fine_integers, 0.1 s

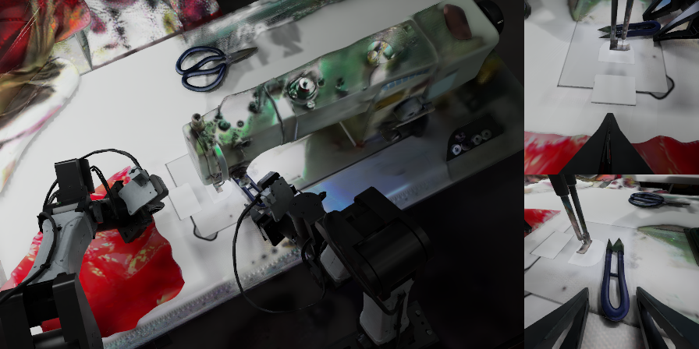R 344 -159 16, 83 27 -49, 31 -95 0, 58. L 414 30 29, 6 -70 -72, -99 -12 3, 0. Camera 35 -14 1053, 32 -15 -93, -43 -90 0
34392,-15897,1611,-25548,-3975,-14888,5752,41439,3042,2878,18852,-16511,7354,0

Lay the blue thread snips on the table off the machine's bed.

34430,-15968,1476,-25526,-3805,-15003,5596,41435,3043,2875,18852,-16510,7353,0
